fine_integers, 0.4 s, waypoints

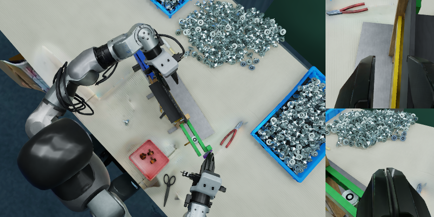R 286 -233 277, 84 44 -30, 46 -89 -2, 0. L 356 -9 258, -9 -77 -63, -99 12 0, 24. Camera 201 -133 1013, 11 12 -99, 72 -69 0
28637,-23281,27746,-22582,-5270,-16469,0,35555,-931,25838,15666,-17726,7535,2404

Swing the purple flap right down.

27005,-22999,25526,-22687,-5478,-16541,0,35484,-1058,26127,15606,-17713,7610,2352
